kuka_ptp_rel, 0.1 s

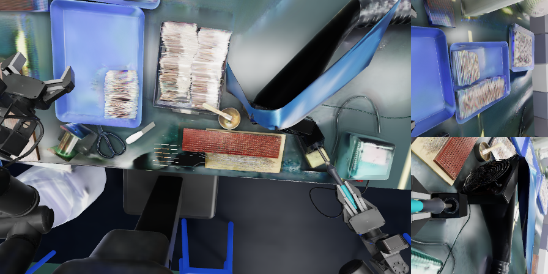R joints 48 -27 -59 -91 -24 -3 78, 157 -578 150, 71 44 -55, 52 -85 0, 17. L joints -1 14 4 -141 28 83 8, 457 209 192, 79 -17 -59, -20 -98 2, 107. Camera 447 -154 797, -25 -2 -97, 7 -100 1

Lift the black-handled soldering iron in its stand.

R: PTP_REL {A1 -0.39, A2 0.14, A3 0.29, A4 0.31, A5 -0.03, A6 -0.40, A7 -0.09}
R: GRIP(0.0)
